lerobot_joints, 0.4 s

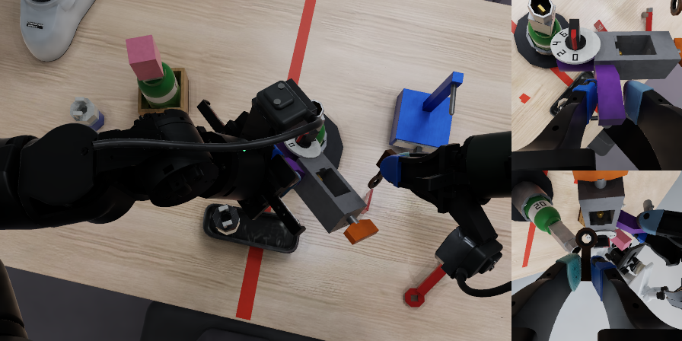R joints 64 63 -62 102 -67 3 74, 262 -106 287, 9 73 -67, -39 65 66, 10. L joints -58 -38 62 120 -75 24 66, 240 3 265, 16 -47 -87, -67 -70 26, 18. Camera 128 11 821, 19 4 -98, 19 -98 0
{"right_j1.pos": 64.4, "right_j2.pos": 63.4, "right_j3.pos": -61.9, "right_j4.pos": 101.5, "right_j5.pos": -67.0, "right_j6.pos": 2.6, "right_j7.pos": 74.3, "right_grip.pos": 11, "left_j1.pos": -58.2, "left_j2.pos": -37.9, "left_j3.pos": 62.3, "left_j4.pos": 120.2, "left_j5.pos": -75.2, "left_j6.pos": 23.7, "left_j7.pos": 66.3, "left_grip.pos": 20}

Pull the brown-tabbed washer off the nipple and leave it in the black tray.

{"right_j1.pos": 53.4, "right_j2.pos": 77.6, "right_j3.pos": -64.7, "right_j4.pos": 121.5, "right_j5.pos": -58.1, "right_j6.pos": 25.7, "right_j7.pos": 52.6, "right_grip.pos": 0, "left_j1.pos": -34.8, "left_j2.pos": -71.3, "left_j3.pos": 46.9, "left_j4.pos": 128.3, "left_j5.pos": -73.9, "left_j6.pos": -2.2, "left_j7.pos": 38.3, "left_grip.pos": 0}
